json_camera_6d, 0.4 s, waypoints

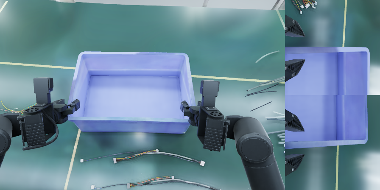R 197 36 746, 0 -24 97, 100 3 0, 50. L -283 29 750, 3 -24 97, 100 1 -2, 50. Camera 834, 0 -47 -88
{"right": {"position": [0.197, 0.036, 0.746], "rotation": [0.032, -0.970, -0.241, 0.999, 0.032, 0.004], "gripper": 0.050}, "left": {"position": [-0.283, 0.029, 0.750], "rotation": [0.004, -0.972, -0.237, 1.000, 0.010, -0.024], "gripper": 0.050}}

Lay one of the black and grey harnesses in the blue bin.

{"right": {"position": [0.210, 0.048, 0.672], "rotation": [-0.035, -0.966, -0.258, 0.999, -0.040, 0.014], "gripper": 0.050}, "left": {"position": [-0.273, 0.045, 0.672], "rotation": [0.072, -0.964, -0.257, 0.996, 0.083, -0.035], "gripper": 0.050}}
